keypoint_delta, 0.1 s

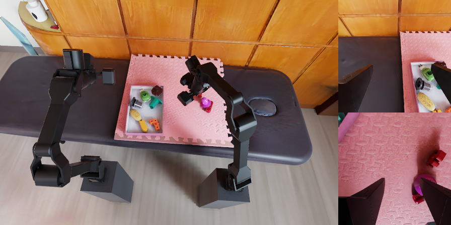R 137 806 551, -6 98 18, 77 -6 63, 49. L -284 612 531, 4 62 78, 100 -1 -5, 85. Camera 926, 2 87 49, 100 -2 0

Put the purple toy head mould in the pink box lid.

R550500517500501484506504492 L500500500500500500500500500
